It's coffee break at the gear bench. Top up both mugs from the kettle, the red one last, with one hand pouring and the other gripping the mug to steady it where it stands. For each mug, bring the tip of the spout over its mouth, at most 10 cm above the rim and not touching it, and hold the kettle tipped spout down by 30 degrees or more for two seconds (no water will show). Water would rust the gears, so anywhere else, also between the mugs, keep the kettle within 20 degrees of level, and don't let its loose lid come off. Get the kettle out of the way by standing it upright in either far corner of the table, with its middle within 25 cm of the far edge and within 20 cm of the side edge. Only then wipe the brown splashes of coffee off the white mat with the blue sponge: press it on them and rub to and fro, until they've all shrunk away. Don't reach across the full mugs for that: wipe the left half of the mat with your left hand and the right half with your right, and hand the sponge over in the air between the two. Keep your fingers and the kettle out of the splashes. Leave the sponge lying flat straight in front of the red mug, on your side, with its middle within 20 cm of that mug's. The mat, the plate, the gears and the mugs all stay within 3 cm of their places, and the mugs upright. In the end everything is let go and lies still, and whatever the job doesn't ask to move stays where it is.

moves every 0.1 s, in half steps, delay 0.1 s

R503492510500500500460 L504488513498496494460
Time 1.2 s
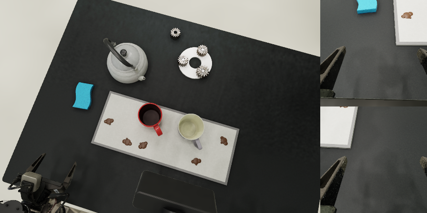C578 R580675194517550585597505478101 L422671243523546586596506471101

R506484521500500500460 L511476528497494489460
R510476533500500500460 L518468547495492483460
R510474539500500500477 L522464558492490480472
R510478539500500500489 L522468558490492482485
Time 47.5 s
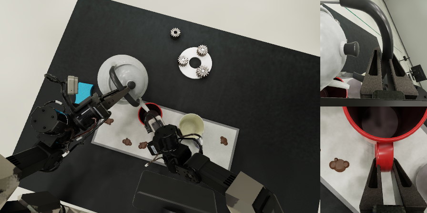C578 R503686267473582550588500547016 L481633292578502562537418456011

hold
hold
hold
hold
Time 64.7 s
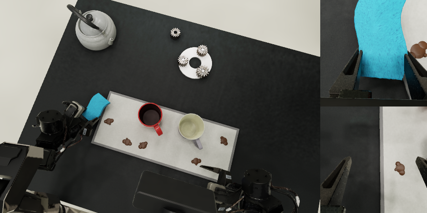C578 R533670225429567522530500595090 L441693285545567559579500439052

L533498465500534500490
L521498479500520500490
L520500484500518500490
L520502484500520500490
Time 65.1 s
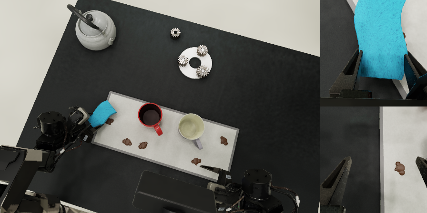C578 R533670225429567522530500595090 L446693279555567549566500425052

L520502484499520498490
L516502489500514500490
L508508493500508500490
L507512496
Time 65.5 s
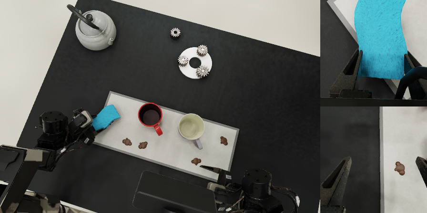C578 R533670225429567522530500595090 L449694276561567543557501418052

L505518496
L505520494498504501490
L503520495
L501512498
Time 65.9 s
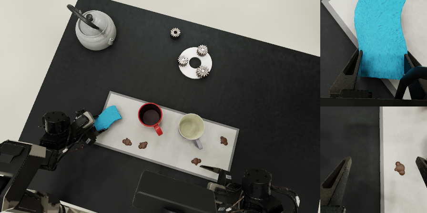C578 R533670225429567522530500595090 L450696276562567542555501417052

L501506496
hold
hold
hold
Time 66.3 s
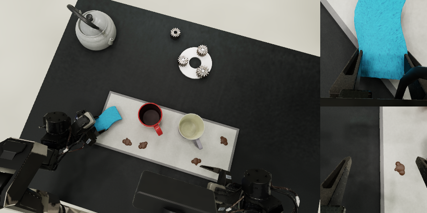C578 R533670225429567522530500595090 L450697276562567541555500417052

hold
L503512495
L503522491498502499490
L519522501
L534512517
L511506503
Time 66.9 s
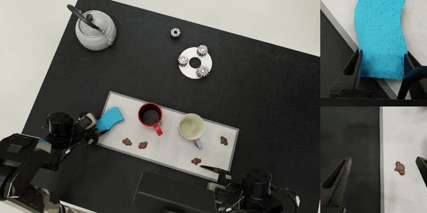C578 R533670225429567522530500595090 L452699276562567541554500416052

L480504481
L455506470
L450504471
L483504493
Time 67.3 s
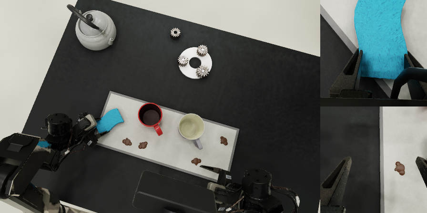C578 R533670225429567522530500595090 L450699273564566539552499415052

L515504514
L539502524
L545502526
L514504504
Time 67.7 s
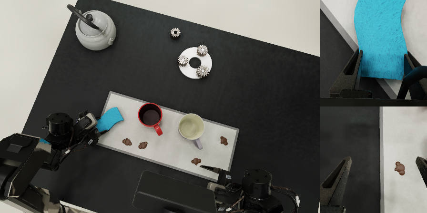C578 R533670225429567522530500595090 L452699276562567541554500416052

L480504483
L456504471
L450504471
L483504493
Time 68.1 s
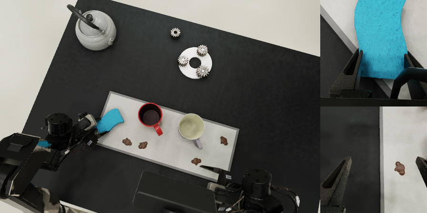C578 R533670225429567522530500595090 L450699273564566539552499415052

L517504514
L523488514
L512476505
L518466484502508499490
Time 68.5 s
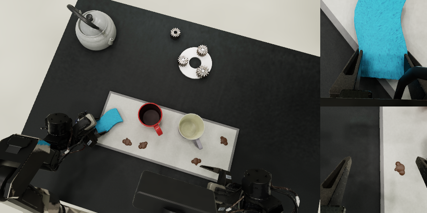C578 R533670225429567522530500595090 L450699274562568539554499416052

L533458469504518499490
L547470455504524499490
L552480451504526499490
L553492447501528498490
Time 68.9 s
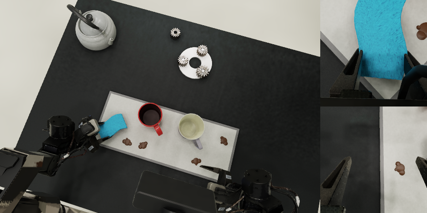C578 R533670225429567522530500595090 L457694268566567533544500410052

L545500449499526498490
L533502463500518500490
L526504469498514501490
L523504472498512501490
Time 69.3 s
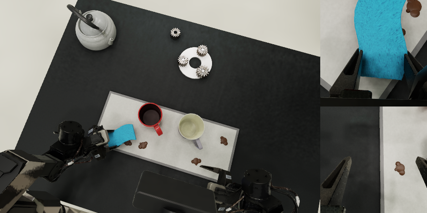C578 R533670225429567522530500595090 L464693260571567523530501405052

L520504475500512500490
L517504480500510500490
L509504489
L505508494
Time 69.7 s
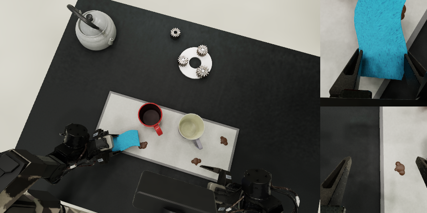C578 R533670225429567522530500595090 L468694256572567518524500403052

L502514499
L501520498
L499520496
L499518496
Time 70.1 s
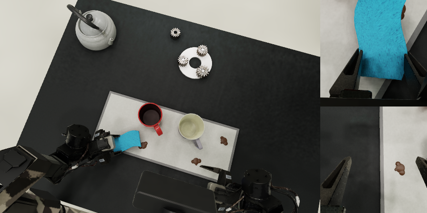C578 R533670225429567522530500595090 L469696256573566518523501403052

L499512498
L499506498
hold
hold
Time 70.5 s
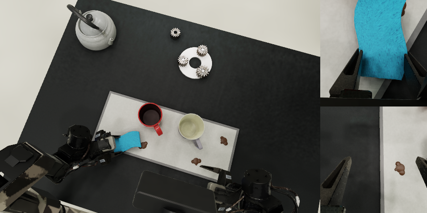C578 R533670225429567522530500595090 L469697255572567518523501403052

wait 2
L501510502497502503490
L499518502495502504490
L519514507
L536508510
L511506503
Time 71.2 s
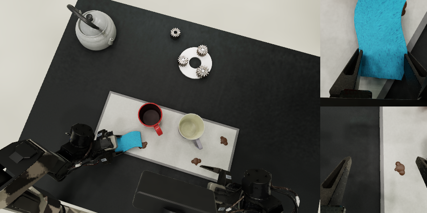C578 R533670225429567522530500595090 L471699256572568516522500403052

L474506489
L448506486
L440506487
L480504498499496504490
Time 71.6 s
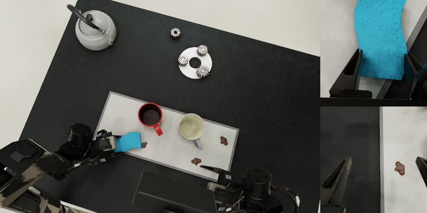C578 R533670225429567522530500595090 L468699255573567514520499402052

L519504507497494505490
L545502510
L552504507
L511506497
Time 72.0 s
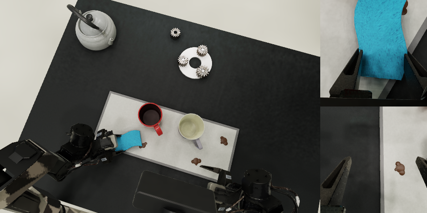C578 R533670225429567522530500595090 L470699256571568517524500403052

L473506487
L448504486
L442504488
L480504498
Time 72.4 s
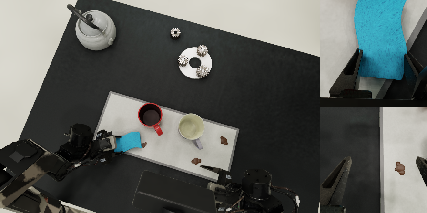C578 R533670225429567522530500595090 L468699255573567515521499402052

L518506505
L524492503
L512478498
L520466496499512498490
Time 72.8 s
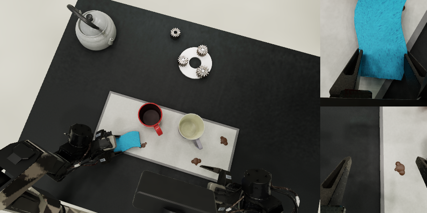C578 R533670225429567522530500595090 L468699255571569515523499403052

L537456499503522497490
L552466501505532494490
L554482500503532495490
L542496500501524498490
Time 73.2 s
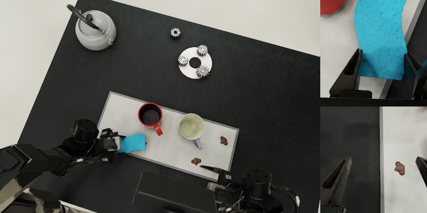C578 R533670225429567522530500595090 L475693254573568505507500400052

L534506496499520498490
L528508496498518499490
L524510497498516501490
L518506499500510500490
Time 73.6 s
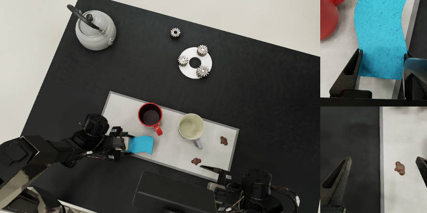C578 R533670225429567522530500595090 L481694254574567495493500400052

L512508498
L506514498
L504516499498502501490
L501518498
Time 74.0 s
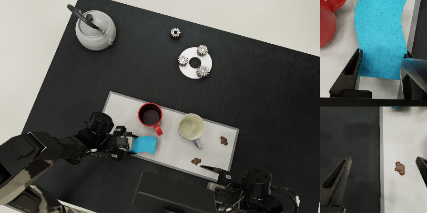C578 R533670225429567522530500595090 L483696254574567493490501401052

L502516499500502500490
L502510499
L499504498
hold
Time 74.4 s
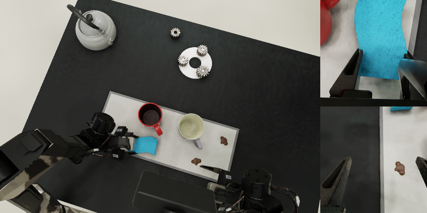C578 R533670225429567522530500595090 L484698253574567492488501401052

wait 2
L498508501499502504490
L498516501498502509490
L520512498496500507490
L541506496
